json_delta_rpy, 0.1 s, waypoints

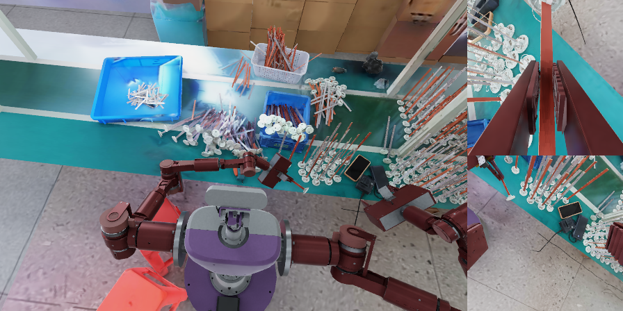R 183 -473 485, 57 1 -82, 48 -81 33, 92. L 400 -262 86, -2 -76 -65, -67 50 -56, 9. Camera -160 -2 1329, 47 3 -88, 8 -100 2

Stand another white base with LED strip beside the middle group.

{"right": {"rotation": {"roll": 0.0, "pitch": -0.1, "yaw": 0.0}}, "left": {"position": {"x": -1.3, "y": -0.7, "z": -1.5}, "rotation": {"roll": 0.2, "pitch": -0.1, "yaw": -0.2}, "grip": 0.00}}
